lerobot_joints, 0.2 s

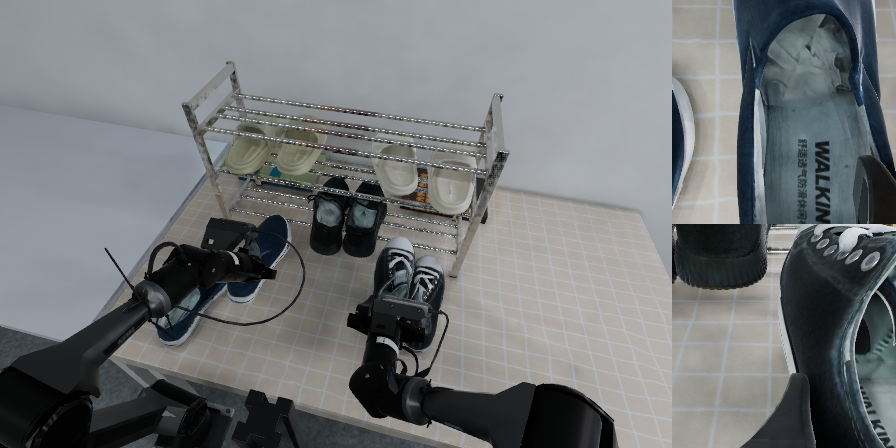R joints 72 102 -49 94 -61 -50, 287 -29 134, 91 0 -41, 2 -100 5, 70. L joints -7 63 -40 -2 34 -5, 288 266 153, 58 -7 -81, -3 -100 7, 10. Camera -96 -20 789, 65 18 -74, 27 -96 0
{"right_j1.pos": 71.7, "right_j2.pos": 102.1, "right_j3.pos": -49.2, "right_j4.pos": 94.2, "right_j5.pos": -60.8, "right_j6.pos": -50.0, "right_grip.pos": 70, "left_j1.pos": -7.1, "left_j2.pos": 63.5, "left_j3.pos": -40.4, "left_j4.pos": -1.9, "left_j5.pos": 34.0, "left_j6.pos": -4.7, "left_grip.pos": 10}

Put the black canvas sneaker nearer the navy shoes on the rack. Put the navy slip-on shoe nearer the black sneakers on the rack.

{"right_j1.pos": 71.8, "right_j2.pos": 102.2, "right_j3.pos": -49.1, "right_j4.pos": 93.5, "right_j5.pos": -60.8, "right_j6.pos": -49.8, "right_grip.pos": 30, "left_j1.pos": -7.1, "left_j2.pos": 63.5, "left_j3.pos": -40.4, "left_j4.pos": -1.9, "left_j5.pos": 34.0, "left_j6.pos": -4.7, "left_grip.pos": 0}
